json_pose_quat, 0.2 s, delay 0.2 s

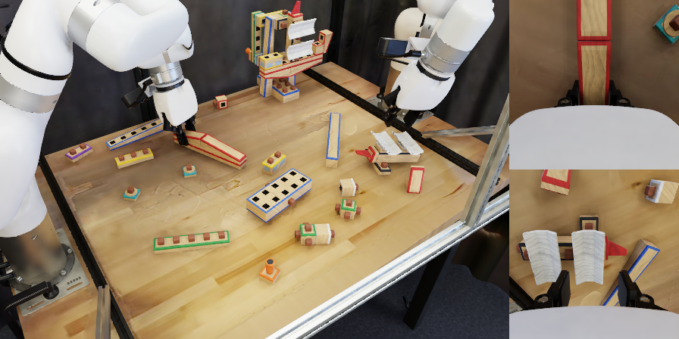R -187 -275 150, 28 7 -96, 37 91 18, 50. L 203 99 25, -24 -8 -97, -38 93 1, 31. Camera -679 499 700, 63 -45 -64, -58 -82 0
{"right": {"position": [-0.187, -0.275, 0.150], "rotation": [0.134, 0.200, 0.968, 0.064], "gripper": 0.050}, "left": {"position": [0.203, 0.099, 0.025], "rotation": [0.127, 0.192, -0.973, 0.018], "gripper": 0.031}}

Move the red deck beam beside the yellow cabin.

{"left": {"position": [0.180, 0.084, 0.070], "rotation": [0.118, 0.129, -0.984, 0.021], "gripper": 0.000}}
